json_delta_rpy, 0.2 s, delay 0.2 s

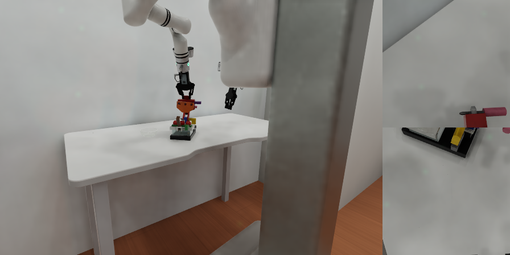R 290 -203 129, 7 20 -98, 92 -38 -1, 33. L 386 1 187, 31 -34 -89, -74 -67 0, 28. Camera -428 576 273, 78 -58 -24, -60 -80 0

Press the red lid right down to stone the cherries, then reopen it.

{"right": {"grip": 0.54}, "left": {"position": {"x": 4.1, "y": -4.5, "z": -2.3}, "rotation": {"roll": 0.5, "pitch": 0.9, "yaw": -0.3}, "grip": 0.34}}
